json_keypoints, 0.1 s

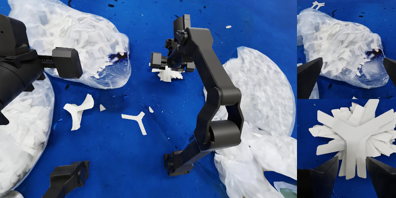R 426 -185 100, 15 -2 -99, -8 -100 1, 40. L 356 199 298, 78 0 -62, 0 -100 -1, 86. Camera 163 2 605, 22 -17 -96, -4 -99 16
{"right": {"points": [408.3, -183.2, 218.9, 428.1, -155.5, 100.0, 423.2, -215.4, 100.4]}, "left": {"points": [262.0, 198.3, 373.1, 355.8, 145.7, 297.9, 355.9, 251.7, 298.6]}}

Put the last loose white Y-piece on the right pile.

{"right": {"points": [392.1, -176.6, 237.3, 408.8, -147.2, 118.4, 410.6, -207.2, 118.9]}, "left": {"points": [262.0, 198.4, 373.0, 355.8, 145.9, 297.8, 355.8, 251.9, 298.6]}}
